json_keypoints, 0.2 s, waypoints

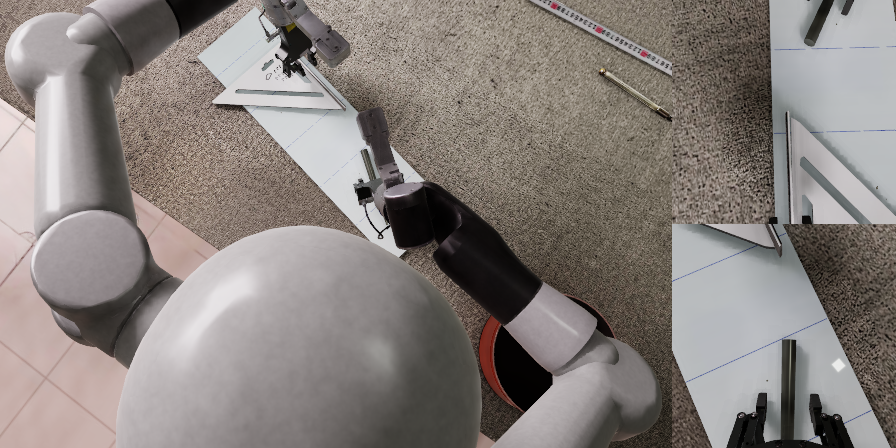R 349 77 23, 28 33 -90, 76 -65 0, 41. L 469 308 33, -7 -29 -95, -97 25 0, 23. Camera 113 9 1023, 13 8 -99, 54 -84 0
{"right": {"points": [314.8, 37.0, 130.4, 325.9, 96.5, 22.4, 372.2, 57.3, 22.6]}, "left": {"points": [477.2, 343.0, 147.6, 447.8, 313.4, 33.1, 489.3, 302.5, 33.3]}}

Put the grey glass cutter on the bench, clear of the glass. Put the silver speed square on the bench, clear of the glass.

{"right": {"points": [314.8, 37.3, 130.6, 327.3, 95.5, 22.6, 370.5, 59.0, 22.7]}, "left": {"points": [476.0, 341.3, 146.2, 447.2, 311.5, 31.8, 486.4, 301.2, 31.8]}}
